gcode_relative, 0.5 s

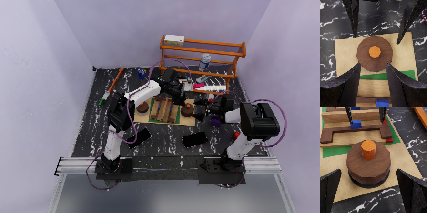R 323 -167 61, 33 93 -16, 94 -34 1, 88. L 343 -106 116, -15 -82 -56, -98 18 -1, 39. Camera -117 18 845, 51 3 -86, 0 -100 -4

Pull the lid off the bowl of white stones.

T1 G91 G1 X1.9 Y26.4 Z-24.9 A0.0 B2.0 C1.0 S88.4
T2 G91 G1 X-7.3 Y-17.5 Z-28.8 A0.4 B0.5 C-0.5 S37.7
